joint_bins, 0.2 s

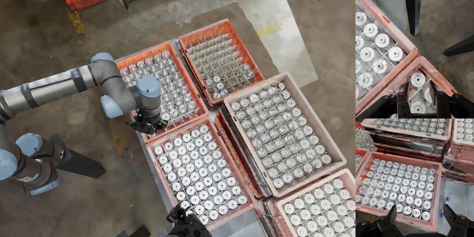R joints -71 -52 -111 -76 82 16, 375 -362 420, 52 2 -85, 0 -100 -2, 88. L joints -104 -99 -89 -90 81 133, 460 15 238, -18 -11 -98, -55 83 1, 42. Camera 370 -273 1265, 19 24 -95, 78 -63 0

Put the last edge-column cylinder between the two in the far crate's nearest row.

128 128 128 128 128 128 255 127 128 125 131 128 127 119
